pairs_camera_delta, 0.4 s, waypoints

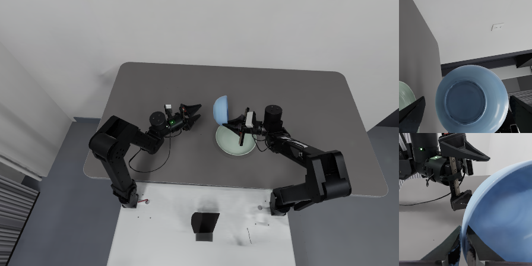R 107 -37 865, -95 -13 30, 26 -84 47, 4. L -4 -92 899, 84 -48 23, 4 -37 -93, 84. Camera 911, 1 -52 -86

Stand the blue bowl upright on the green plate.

R: position x=+23 y=+20 z=+11 rotation rx=-2.1 ry=+16.4 rz=-10.8 grip=-4 | L: position x=-30 y=+2 z=-4 rotation rx=+0.1 ry=+0.3 rz=+0.5 grip=+1
